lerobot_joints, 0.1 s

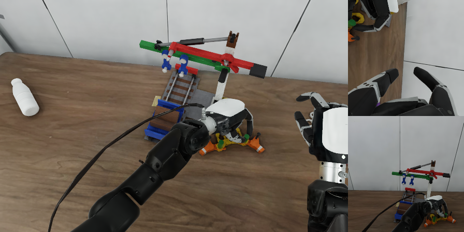R joints -12 -28 -1 -6 -52 4 -3, 529 -304 190, 76 26 -60, 61 7 79, 23, tips -8 133 178, -5 177 172, -12 129 110, -34 125 105, -51 127 109. L joints -50 -15 -19 48 50 8 -26, 506 -210 37, -39 -60 -70, 78 -62 10, 12, tips 50 140 168, 46 173 161, 41 132 105, 62 128 97, 78 128 96. Camera 170 -50 759, 46 6 -88, 12 -99 -1
{"right_j1.pos": -11.8, "right_j2.pos": -27.5, "right_j3.pos": -1.3, "right_j4.pos": -6.0, "right_j5.pos": -52.2, "right_j6.pos": 4.4, "right_j7.pos": -3.3, "right_grip.pos": 23, "right_thumb_x.pos": -8.4, "right_thumb_y.pos": 133.3, "right_thumb_z.pos": 177.5, "right_index_x.pos": -5.5, "right_index_y.pos": 177.5, "right_index_z.pos": 172.0, "right_middle_x.pos": -12.2, "right_middle_y.pos": 129.0, "right_middle_z.pos": 110.3, "right_ring_x.pos": -34.1, "right_ring_y.pos": 125.1, "right_ring_z.pos": 105.0, "right_little_x.pos": -50.8, "right_little_y.pos": 126.9, "right_little_z.pos": 108.9, "left_j1.pos": -50.4, "left_j2.pos": -15.3, "left_j3.pos": -19.4, "left_j4.pos": 48.5, "left_j5.pos": 50.0, "left_j6.pos": 7.9, "left_j7.pos": -25.9, "left_grip.pos": 12, "left_thumb_x.pos": 50.3, "left_thumb_y.pos": 140.5, "left_thumb_z.pos": 167.6, "left_index_x.pos": 46.3, "left_index_y.pos": 173.3, "left_index_z.pos": 161.5, "left_middle_x.pos": 40.7, "left_middle_y.pos": 131.8, "left_middle_z.pos": 105.3, "left_ring_x.pos": 62.2, "left_ring_y.pos": 128.3, "left_ring_z.pos": 97.1, "left_little_x.pos": 77.8, "left_little_y.pos": 127.9, "left_little_z.pos": 95.8}

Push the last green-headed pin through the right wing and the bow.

{"right_j1.pos": -11.8, "right_j2.pos": -27.5, "right_j3.pos": -1.3, "right_j4.pos": -6.0, "right_j5.pos": -52.2, "right_j6.pos": 4.4, "right_j7.pos": -3.3, "right_grip.pos": 27, "right_thumb_x.pos": -8.3, "right_thumb_y.pos": 134.0, "right_thumb_z.pos": 177.3, "right_index_x.pos": -5.4, "right_index_y.pos": 176.9, "right_index_z.pos": 171.8, "right_middle_x.pos": -12.2, "right_middle_y.pos": 129.0, "right_middle_z.pos": 110.3, "right_ring_x.pos": -34.1, "right_ring_y.pos": 125.1, "right_ring_z.pos": 105.0, "right_little_x.pos": -50.8, "right_little_y.pos": 126.9, "right_little_z.pos": 108.9, "left_j1.pos": -50.1, "left_j2.pos": -15.2, "left_j3.pos": -19.5, "left_j4.pos": 47.5, "left_j5.pos": 50.2, "left_j6.pos": 8.4, "left_j7.pos": -26.6, "left_grip.pos": 35, "left_thumb_x.pos": 52.8, "left_thumb_y.pos": 132.0, "left_thumb_z.pos": 169.7, "left_index_x.pos": 48.4, "left_index_y.pos": 180.5, "left_index_z.pos": 163.2, "left_middle_x.pos": 40.7, "left_middle_y.pos": 131.8, "left_middle_z.pos": 105.3, "left_ring_x.pos": 62.2, "left_ring_y.pos": 128.3, "left_ring_z.pos": 97.1, "left_little_x.pos": 77.8, "left_little_y.pos": 127.9, "left_little_z.pos": 95.8}
